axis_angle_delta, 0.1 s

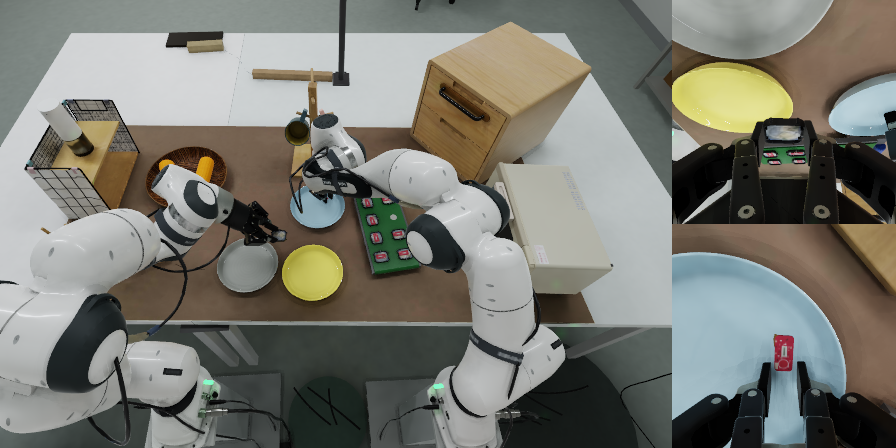R 596 -4 18, -1 0 -100, 66 -76 0, 23. L 390 152 118, 1 -65 -76, 100 2 0, 37. Camera -156 -12 1037, 53 -2 -85, -1 -100 2

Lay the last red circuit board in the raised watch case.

right position: -0.1 -0.1 -0.3; rotation: -0.72 -0.65 -0.24 0.3; gripper: 2.3
left position: 0.0 0.0 0.0; rotation: 0.59 -0.68 -0.42 0.2; gripper: 0.0
